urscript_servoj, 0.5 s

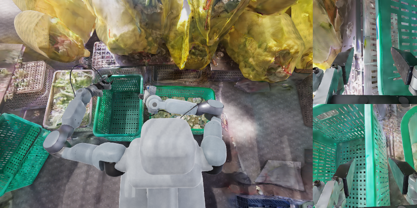R joints -7 73 -48 106 117 0 77, 471 125 361, 53 28 -80, 0 -95 -32, 49. L joints 28 -21 23 -77 7 -21 16, 624 375 350, 74 -44 -51, -57 0 -82, 52. Camera -29 28 1497, 35 0 -94, -1 -100 -1
servoj([-0.1228, 1.2777, -0.8440, 1.8529, 2.0440, -0.0004, 1.3446]) # right
rq_move(132) # right
servoj([0.4932, -0.3729, 0.3970, -1.3437, 0.1142, -0.3624, 0.2747]) # left
rq_move(124) # left

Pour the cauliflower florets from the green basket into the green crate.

servoj([-0.0607, 1.2662, -0.8852, 1.8655, 2.0909, 0.0424, 1.3345]) # right
rq_move(129) # right
servoj([0.4838, -0.3437, 0.3872, -1.3784, 0.0903, -0.3520, 0.2997]) # left
rq_move(121) # left
